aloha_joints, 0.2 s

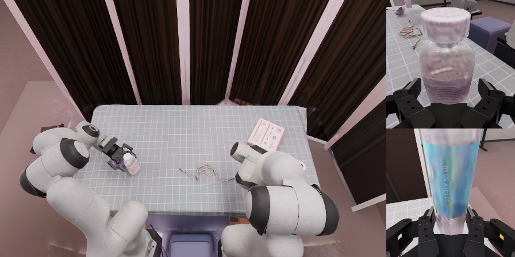R joints 0 -8 -4 -157 -69 110 103, 312 -466 190, -18 -86 -47, -98 20 0, 43. L joints 58 36 -28 -116 -15 95 108, 379 343 90, -41 -78 -47, -89 46 0, 85. Camera -106 -22 1259, 53 2 -85, 5 -100 0
[1.012, 0.630, -0.491, -2.023, -0.266, 1.654, 1.886, 1.00, 0.001, -0.132, -0.066, -2.745, -1.204, 1.916, 1.797, 0.51]

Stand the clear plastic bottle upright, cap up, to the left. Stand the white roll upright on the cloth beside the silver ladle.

[1.012, 0.630, -0.491, -2.023, -0.266, 1.654, 1.886, 1.00, 0.001, -0.115, -0.065, -2.750, -1.215, 1.925, 1.819, 0.04]
